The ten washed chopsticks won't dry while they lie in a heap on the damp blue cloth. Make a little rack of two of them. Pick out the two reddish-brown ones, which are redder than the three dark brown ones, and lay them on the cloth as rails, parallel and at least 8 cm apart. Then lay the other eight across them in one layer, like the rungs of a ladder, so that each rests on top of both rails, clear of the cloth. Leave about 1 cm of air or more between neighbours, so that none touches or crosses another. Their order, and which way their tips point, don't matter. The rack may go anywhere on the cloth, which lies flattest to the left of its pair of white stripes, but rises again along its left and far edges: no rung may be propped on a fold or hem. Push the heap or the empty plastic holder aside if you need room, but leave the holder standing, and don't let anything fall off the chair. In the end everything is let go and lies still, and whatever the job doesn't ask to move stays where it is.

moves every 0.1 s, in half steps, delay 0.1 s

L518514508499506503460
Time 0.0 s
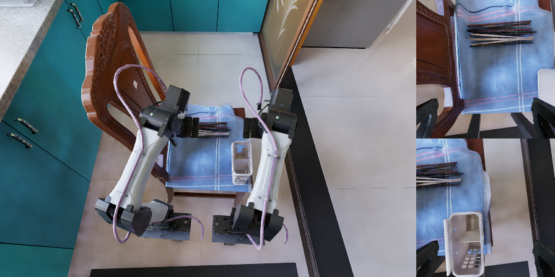C560 R545667357504588547600500491090 L474666359505588547600498492090

L533526515496512506460
L554538529493524509460
L564542540490530512464
L555532537492528512473
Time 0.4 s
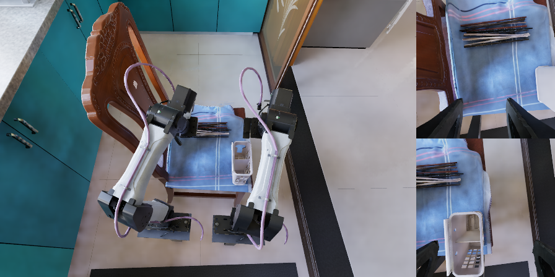C560 R545667357504588547600500491090 L481672362506590543599501483023

L550526543492534514491
L550520548494540513500
L543526557493548515500
L536536557489552517500
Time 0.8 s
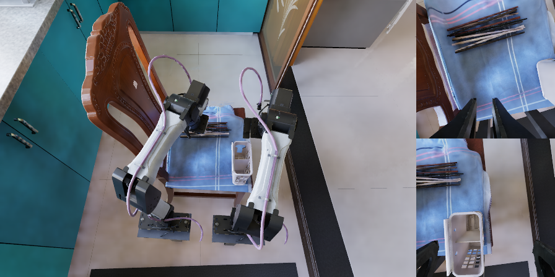C560 R545667357504588547600500491090 L488677370506593536594507466015

L519540557487554518500
L508538557487556516500
L488542558485556518500
L478546555484556519500
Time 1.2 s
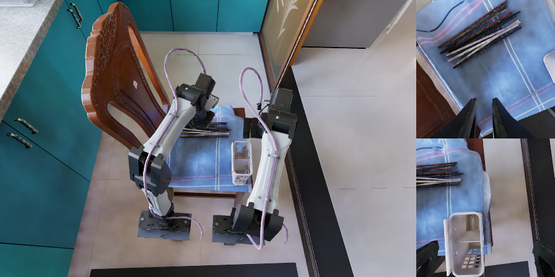C560 R545667357504588547600500491090 L491684381507596529581511443015

L470550552482558520500
L464552547481558518500
L472536528483544513500
L469538525483542513500
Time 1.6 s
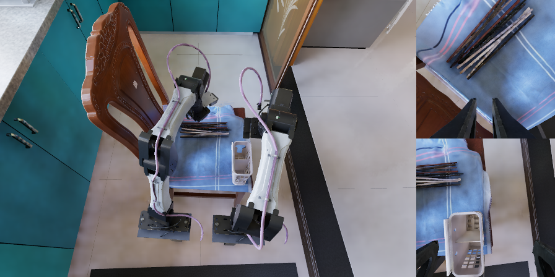C560 R545667357504588547600500491090 L486693391504598521564514425015

L467540527483544513500
L472534523485536512500
L465546526481538513500
L460550530480542516500
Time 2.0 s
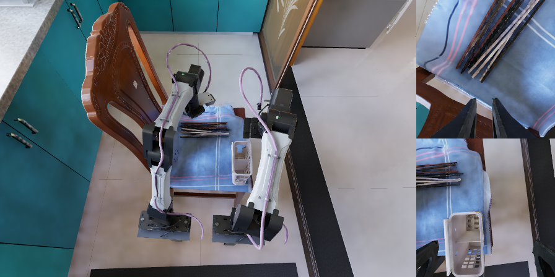C560 R545667357504588547600500491090 L482698397502599516549513414015

L464540524483536513500
L458548524482538515500
L455552523478542517500
L465540521482536515500
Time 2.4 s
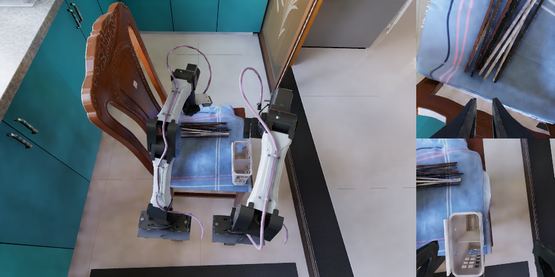C560 R545667357504588547600500491090 L477704405498599512532512406015

L463552522480538516500
L461556517477540517500
L469546514480534516500
L470550507482530515500
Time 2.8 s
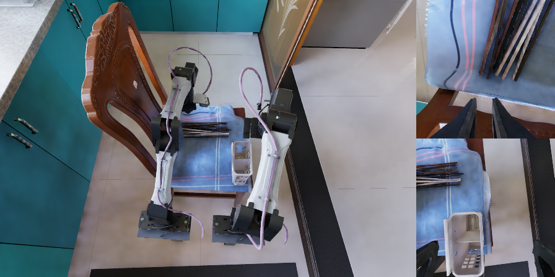C560 R545667357504588547600500491090 L473711414494599511515512402015

L474548495481528513500
L478542500487526511500
L481536501488520509500
L482536498490514508500
